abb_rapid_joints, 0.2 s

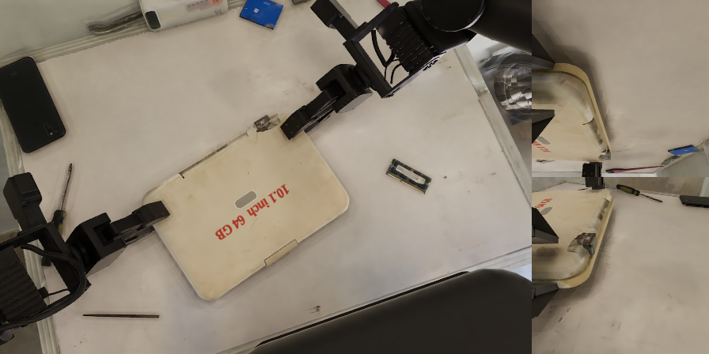R joints -70 -43 90 -74 -116 60 17, 418 -89 42, -15 77 -62, 25 -57 -78, 38. L joints 4 64 -20 -113 127 41 18, 344 165 43, 29 -74 -61, 10 -61 79, 39. Camera 166 43 756, 25 -8 -96, -30 -95 0
T_ROB_R: MoveAbsJ [-70.2,-42.7,90.1,-74.1,-115.5,60.2,17.3], vmax, fine, tool0;
T_ROB_R: g_MoveTo 38.3;
T_ROB_L: MoveAbsJ [3.9,63.8,-19.7,-113.2,127.2,41.0,18.2], vmax, fine, tool0;
T_ROB_L: g_MoveTo 39.1;

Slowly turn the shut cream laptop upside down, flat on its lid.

T_ROB_R: MoveAbsJ [-69.5,-46.0,88.5,-81.1,-115.1,56.6,17.4], vmax, fine, tool0;
T_ROB_R: g_MoveTo 36.4;
T_ROB_L: MoveAbsJ [8.3,65.7,-16.5,-118.6,124.5,37.1,15.9], vmax, fine, tool0;
T_ROB_L: g_MoveTo 36.5;
